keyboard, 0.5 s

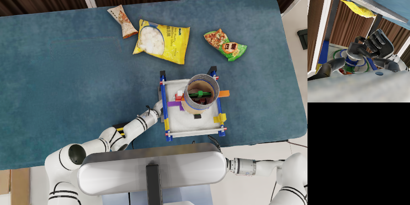R 184 1008 87, -38 -8 92, -87 37 -33, 53, tips 0 92 128, -12 139 148, -18 69 92, -34 75 80, -50 77 69. L 140 991 197, 95 -18 -25, 30 40 87, 16, tips -2 100 114, 16 117 144, 21 69 88, 37 74 78, 53 78 69. Camera 1119, 0 97 23, 100 0 0

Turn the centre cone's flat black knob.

R> z7 L> f1 i1 e14 j2 x10
